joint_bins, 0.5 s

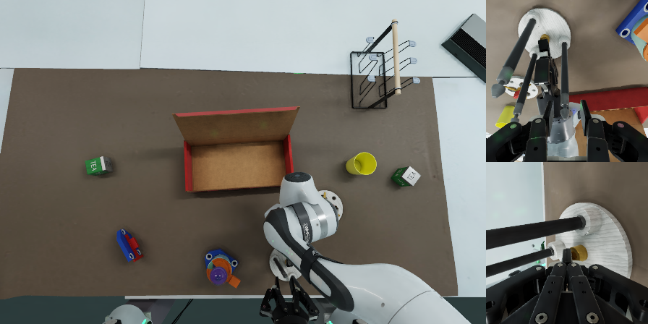R joints 18 15 11 -126 17 94 -72, 246 -167 34, -79 -5 -61, 61 3 -79, 0. L joints -66 -3 -14 -122 35 124 91, 239 -116 205, 50 -3 -87, 10 100 2, 36. Camera 458 11 882, 15 -2 -99, 1 -100 2

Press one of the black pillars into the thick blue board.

128 130 128 128 128 129 127 0 131 134 129 126 133 136 125 104
